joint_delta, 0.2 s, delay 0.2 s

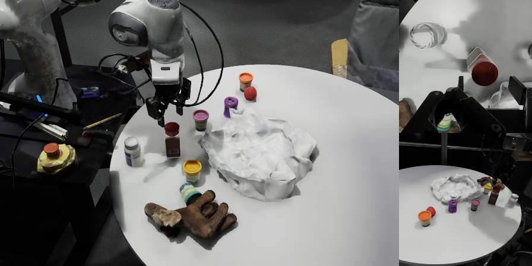R joints -5 -3 -4 -155 -2 153 22, 404 -64 141, 0 -1 -100, 50 86 0, 66. Camera 701 -905 906, -18 71 -68, 97 25 0

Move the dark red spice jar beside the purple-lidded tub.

R500553501505510545493501
